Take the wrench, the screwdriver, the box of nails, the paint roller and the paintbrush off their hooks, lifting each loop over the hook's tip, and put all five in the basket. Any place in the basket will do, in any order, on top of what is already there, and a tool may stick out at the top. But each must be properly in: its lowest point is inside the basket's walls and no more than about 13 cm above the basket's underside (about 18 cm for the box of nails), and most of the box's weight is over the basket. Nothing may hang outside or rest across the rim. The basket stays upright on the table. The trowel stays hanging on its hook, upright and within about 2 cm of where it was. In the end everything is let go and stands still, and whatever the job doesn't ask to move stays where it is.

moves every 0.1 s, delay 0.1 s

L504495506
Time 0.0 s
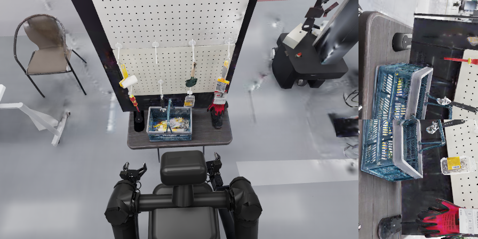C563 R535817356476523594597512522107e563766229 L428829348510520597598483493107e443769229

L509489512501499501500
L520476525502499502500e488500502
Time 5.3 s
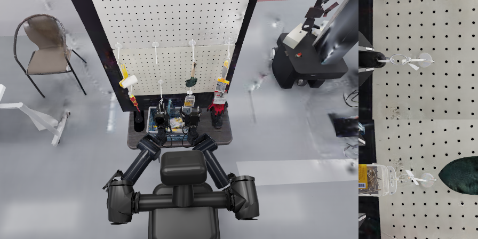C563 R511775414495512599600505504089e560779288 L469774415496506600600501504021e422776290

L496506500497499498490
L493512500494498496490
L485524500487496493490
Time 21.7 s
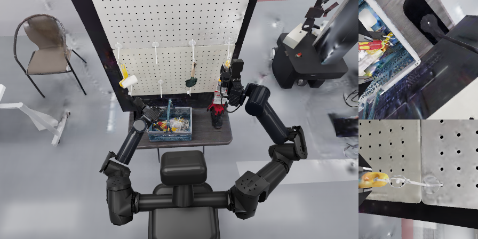C563 R554705426496527596600500505022e610724324 L456798414497588548565465567049e418764313

R501495480 L490475498506502506500
R501497483 L494483500504501504500
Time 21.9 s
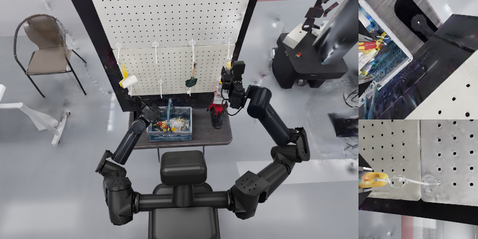C563 R554703422496527596600500505022e612723322 L454792413493585553569465564049e415762312

R501499491 L497493500
R501499497 L498497500
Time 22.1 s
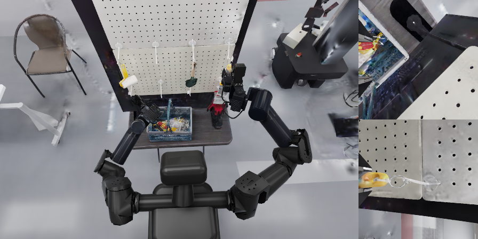C563 R555703419496527596600500505022e613723320 L453789413492583555570465563049e414762312

L498500500
L498500500
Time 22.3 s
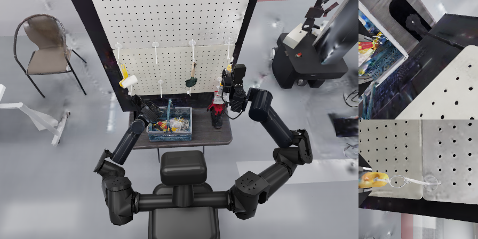C563 R555703419496527596600500505022e613723320 L453789413492583555570465562049e414762312

L498500500
hold
hold
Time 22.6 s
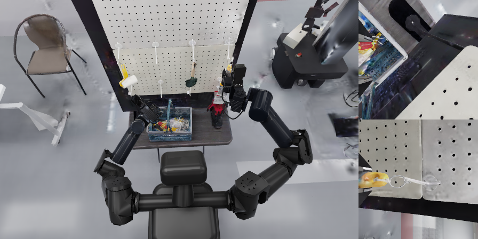C563 R555703419496526596600500505022e613723320 L453789413492583555570466563049e413762312

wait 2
R496508501499500502490 L497492499502500502500
R492516501498501504490 L495484499504501503500
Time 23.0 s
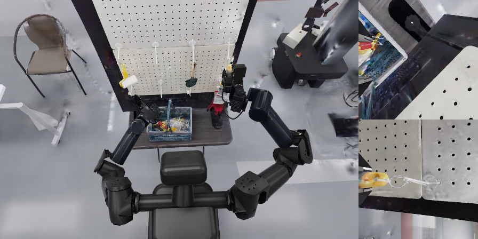C563 R555703419496526596600501504022e613724320 L453788413491583555570466562049e413762312

R482534500495502508490 L491467498507503507500
R474549500493502511490 L487452498510504510500
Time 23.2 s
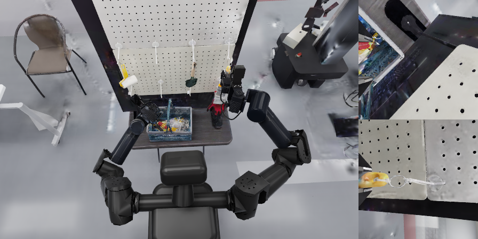C563 R553707419496528596600505503022e612727320 L451784412489581558572467560049e411761312

R469559500491502513490 L485441499514505511500
R469560500491502514490 L483439499514505512500
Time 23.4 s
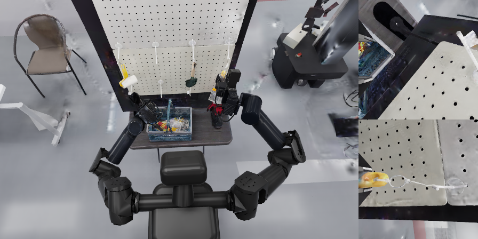C563 R547717419495533594599514500022e609733320 L449774412485575565577468555049e408759312

R468561500491502513490 L483438499514505513505e474476504
R469562500491503513490 L484436499516505513505e474473504
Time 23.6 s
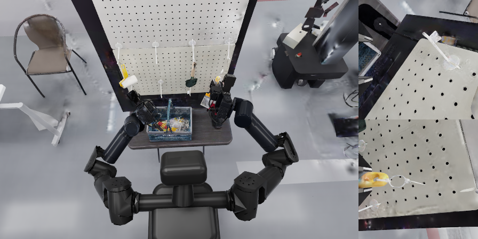C563 R541728419493538592597524497022e605740320 L446762411481567572582471549050e403755312

R470561500492503512490 L484436499516506514500
R470562500492502511490 L485437499516506515500
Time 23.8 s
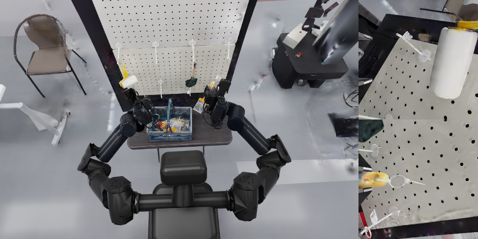C563 R535740419492542590594532493022e600747319 L442749411477557579587475543053e398749313

R470562501493501509490e471534490 L484436500517506515500
R470561502495501508490e470532489 L485436500518506515500
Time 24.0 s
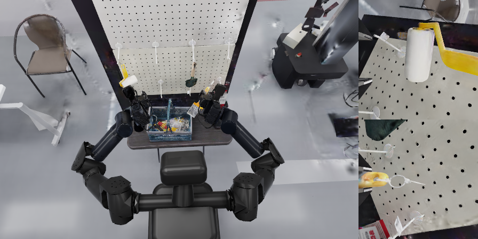C563 R529752419490546588592539490022e595753317 L440737410475545586591481536053e394744313

R471561503495501507490 L484438499517505514500
R472562503495501505490 L486441499515505514500
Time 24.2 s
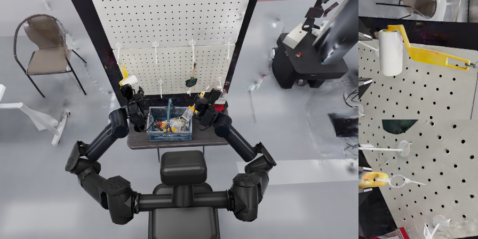C563 R523764420489548587589544488022e589759315 L437724410475531592595487530053e390739312

R471561503495501506490 L488451499513504511500
R470562502495501507490 L490459499511503509500
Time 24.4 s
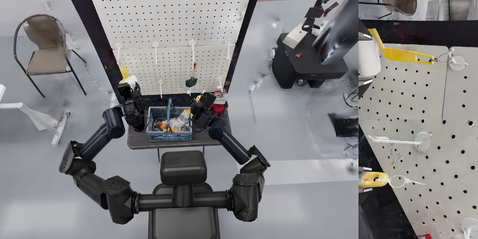C563 R518776421487550586587547485022e584763313 L434713410476520595597494525053e386735311

R470560502493502510490 L493474499507502506500
R469560502491503513490 L495482499505502503500
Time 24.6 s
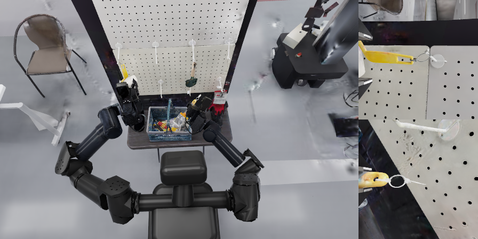C563 R512788421485552584584552483022e577767312 L433707410477512597597499523053e384732310

R470556502490504516490 L498492500
R470555501489504517490 L498497500
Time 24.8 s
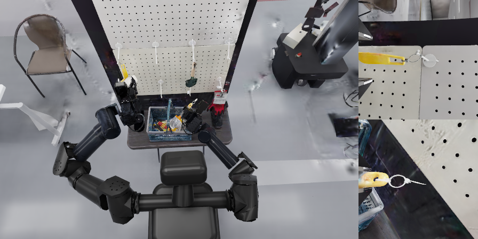C563 R505799422481556581578559477022e570769311 L432704410479509597598500522053e383731309

R475548502490504515490
R478542502491504514490
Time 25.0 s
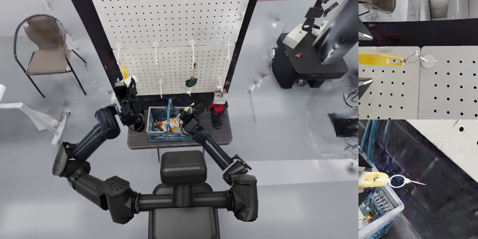C563 R499810422476560577569566470022e563770311 L432704410479509597598500522053e383731309

R481534502493503512490
R484529502494503510490e487493512
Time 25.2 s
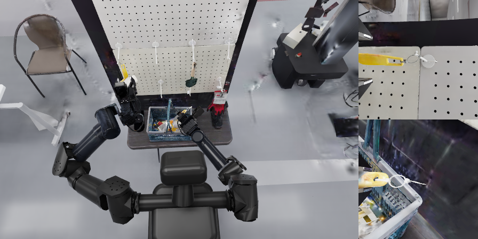C563 R495818422472562573562570464022e558770311 L432704410479509597598500522053e383731309

R487523502495502508490e492492513
R489518502497500505490
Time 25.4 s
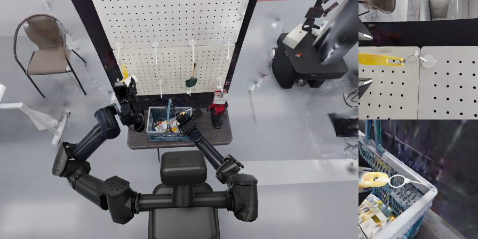C563 R492824422469563571555573459022e555769313 L432703410479509597598500521053e383730309

R492511501498500504490
R494507501498500502490
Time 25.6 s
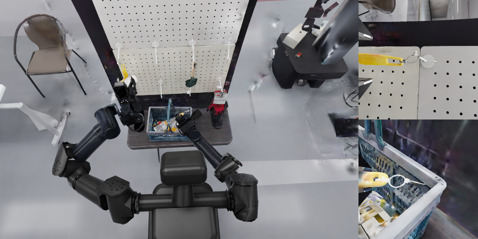C563 R490827422467564570553573457022e553768315 L432703410479509597598500521053e383730309

R497502502
R497499501e503497505
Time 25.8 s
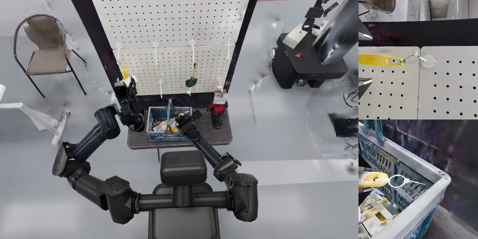C563 R489829422467565569552573456022e552768315 L432703410479509597598500521053e383731309

R498499500e505498504
R499498501
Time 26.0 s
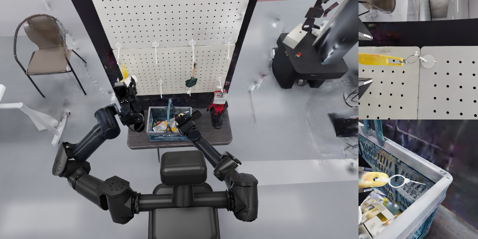C563 R489829422467565569551573455022e553767316 L432703410479509597598500521053e383731309

R497498500
R498498501
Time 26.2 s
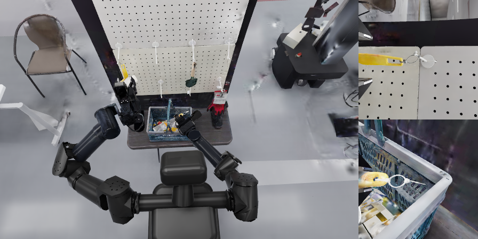C563 R489829422467565569552573456022e553767316 L432703410479509597598500521053e383731309

R498499500
hold
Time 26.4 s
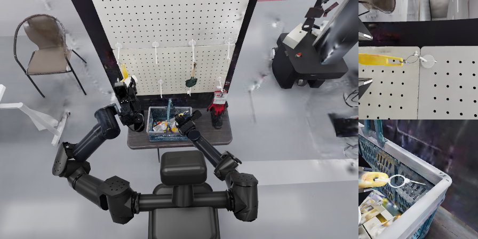C563 R489828423467565569552573456022e553767316 L432703410479509597598500521053e383731309

hold
hold
